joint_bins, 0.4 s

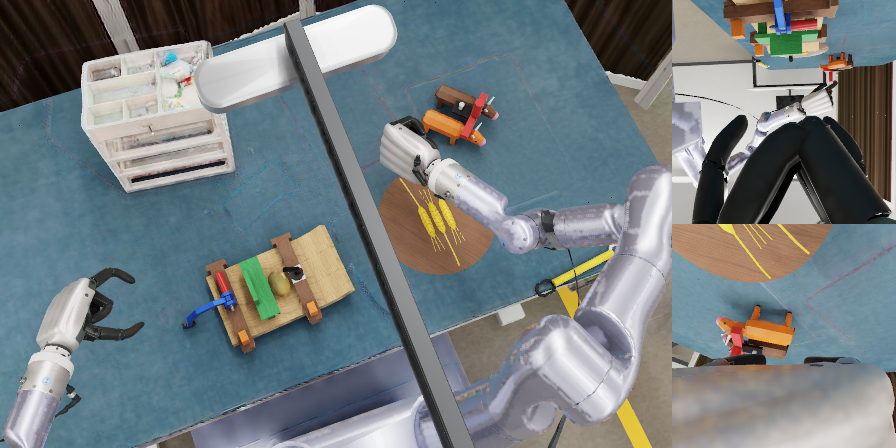R joints 32 -76 24 -95 119 -38 77, 478 -275 128, 41 -47 -78, 62 78 -14, 35, tips -14 96 115, -32 121 143, -31 74 86, -43 74 67, -58 71 57. L joints -26 -56 0 -101 91 57 -40, 338 254 194, -5 -94 -34, 100 -7 3, 63, tips 25 86 130, 45 135 145, 34 77 77, 47 83 63, 62 81 51. Camera -24 59 1262, 33 -12 -94, -35 -94 0

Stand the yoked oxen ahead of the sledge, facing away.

103 115 129 151 78 107 151 108 128 128 128 128 128 128 128 128 128 128 128 128 128 128 128 128 128 128 128 128 128 128 183 128 128 128 128 128 128 128 128 128 128 128 128 128 128 128
